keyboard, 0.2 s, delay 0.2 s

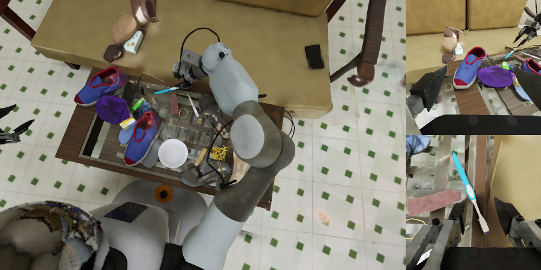R -111 792 450, -53 82 19, 18 -11 98, 39. L -601 615 235, 55 29 78, 82 -4 -56, 92. Camera 945, 0 97 25, 100 0 0

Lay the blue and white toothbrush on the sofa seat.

R> a5 r1 s1 i1 q4 j1 x5
